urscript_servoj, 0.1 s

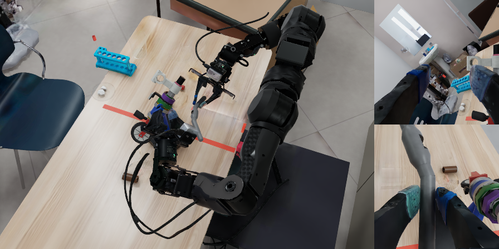R joints 19 47 -51 108 23 29 -6, 232 32 235, 22 91 -36, 96 -15 21, 15. L joints -23 -82 51 90 -18 -5 -69, 273 173 368, 38 -91 17, -57 -38 -73, 39. Camera -20 739 1240, 21 -52 -83, -93 -38 0
servoj([0.3260, 0.8145, -0.8861, 1.8900, 0.4031, 0.5038, -0.1097]) # right
rq_move(214) # right
servoj([-0.4054, -1.4245, 0.8934, 1.5747, -0.3171, -0.0896, -1.2091]) # left
rq_move(149) # left

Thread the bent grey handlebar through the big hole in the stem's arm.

servoj([0.3571, 0.8337, -0.8485, 1.8868, 0.4191, 0.5460, -0.0347]) # right
rq_move(255) # right
rq_move(147) # left
